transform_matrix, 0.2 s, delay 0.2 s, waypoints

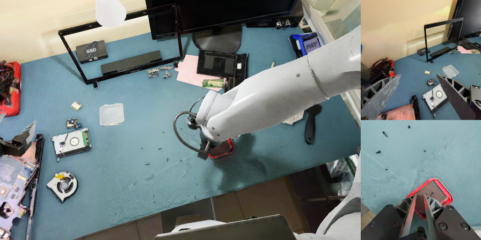R 264 -81 38, 0 0 -100, 83 -56 0, 15. L 360 401 177, 76 -30 -57, -38 -92 -3, 78. Camera 110 29 824, 29 -4 -96, -15 -99 0
right matrix: 0.564 0.826 -0.003 0.264 0.826 -0.564 0.004 -0.081 0.002 -0.005 -1.000 0.038; gripper: 0.015
left matrix: 0.518 -0.384 0.764 0.360 -0.244 -0.923 -0.298 0.401 0.820 -0.032 -0.572 0.177; gripper: 0.078

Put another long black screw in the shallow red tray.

right matrix: 0.474 0.880 -0.003 0.254 0.880 -0.474 0.005 -0.025 0.003 -0.005 -1.000 0.037
